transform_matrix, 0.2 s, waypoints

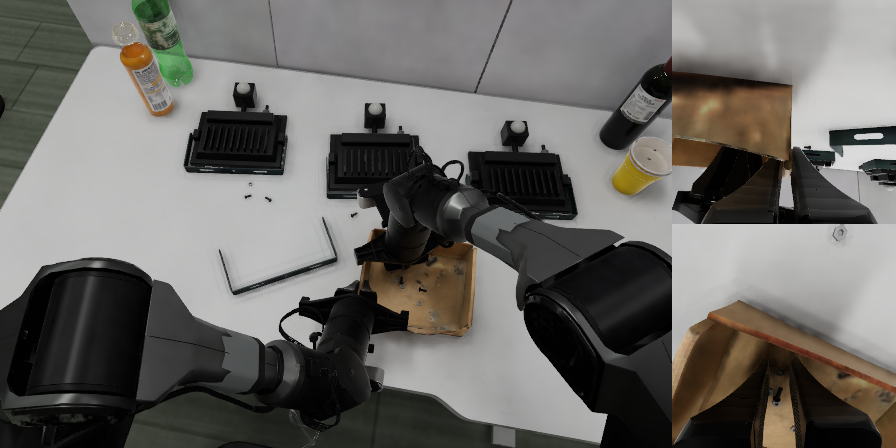R 309 -70 19, 1 -1 -100, 42 -91 1, 15. L 240 -20 50, 73 -4 -68, -2 100 -8, 6. Camera 13 -28 705, 45 9 -89, 19 -98 0
right matrix: 0.908 0.419 0.012 0.309 0.419 -0.908 -0.006 -0.070 0.008 0.011 -1.000 0.019; gripper: 0.015
left matrix: -0.683 -0.016 0.731 0.240 -0.071 0.996 -0.044 -0.020 -0.727 -0.082 -0.681 0.050; gripper: 0.006

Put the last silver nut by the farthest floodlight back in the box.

right matrix: 0.907 0.421 0.016 0.310 0.421 -0.907 0.001 -0.066 0.015 0.005 -1.000 0.047; gripper: 0.036
left matrix: -0.681 -0.016 0.732 0.240 -0.070 0.997 -0.043 -0.020 -0.729 -0.081 -0.680 0.050; gripper: 0.003
